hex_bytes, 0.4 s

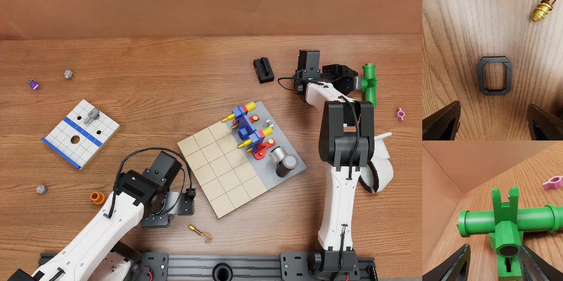R 444 819 515, 96 21 20, 7 50 -86, 47. L -137 813 116, 0 100 0, 6 0 -100, 61. Camera 888, 0 93 36, 100 0 0

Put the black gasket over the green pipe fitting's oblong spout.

7FF7F288B8127FF81281F800800800800800800577
